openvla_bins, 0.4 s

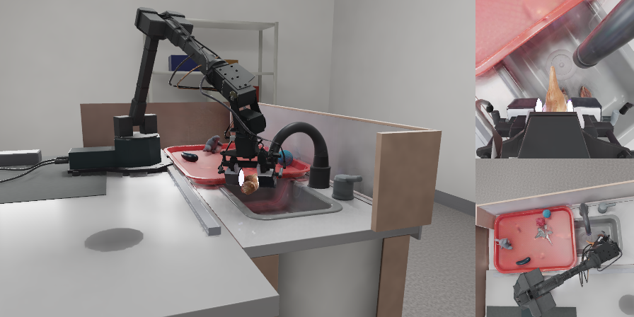R 25 41 708, 13 87 47, 95 2 -31, 29. Camera 221, 1 -98 -20

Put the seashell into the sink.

154 138 132 140 157 134 0
